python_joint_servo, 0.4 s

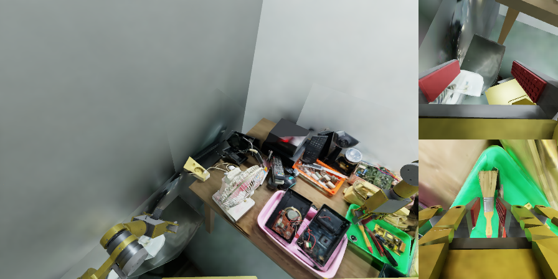R joints -73 28 -142 86 69 -59 -161, 369 -624 30, -5 10 -99, -4 -99 -10, 29. L joints -70 -97 138 -109 30 73 -23, 383 178 28, 45 -17 -88, -34 -94 1, 83. Torso joints 268. Base. Camera 62 0 857, 68 -1 -73, -2 -100 0
right.servo_j([-1.280, 0.490, -2.480, 1.496, 1.196, -1.034, -2.811])
right.gripper.move(0.029)
left.servo_j([-1.222, -1.694, 2.411, -1.907, 0.523, 1.281, -0.396])
left.gripper.move(0.083)
torso.move(0.268)
base.move(0.000, 0.000, 0.000)

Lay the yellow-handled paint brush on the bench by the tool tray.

right.servo_j([-1.291, 0.479, -2.480, 1.514, 1.196, -1.026, -2.799])
right.gripper.move(0.030)
